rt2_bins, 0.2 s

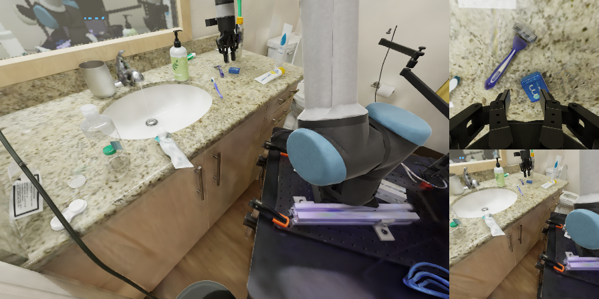R 406 -528 67, -19 11 -98, -51 -86 0, 41. Camera 302 347 358, 8 -70 -71, -99 -16 4

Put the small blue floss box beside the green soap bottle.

0 128 128 128 128 128 128 56
